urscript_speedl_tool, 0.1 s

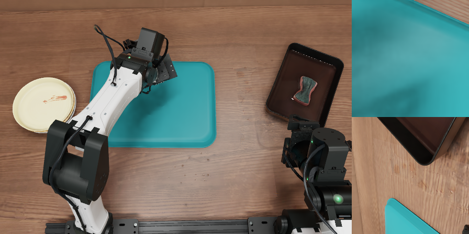R 289 729 222, 0 64 77, 2 77 -64, 69. L -71 792 410, 9 90 43, 93 -24 29, 90. Camera 900, -1 94 33, 100 1 0

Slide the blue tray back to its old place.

speedl(in_tool([0.000, -0.003, 0.003, -0.01, 0.02, -0.02]), a=5) # right
rq_move(65) # right
speedl(in_tool([0.115, 0.056, 0.063, 0.22, -0.29, 0.51]), a=5) # left
rq_move(10) # left
